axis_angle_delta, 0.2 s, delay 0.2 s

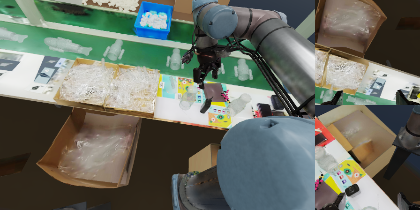R 414 -353 268, -40 -26 -88, -49 87 -3, 87. L 373 365 431, 49 -1 -87, 0 100 -1, 88. Camera 73 -3 757, 47 -18 -86, -21 -97 9

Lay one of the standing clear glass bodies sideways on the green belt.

right position: 5.9 4.5 -6.2; rotation: -0.44 0.57 0.69 37.4
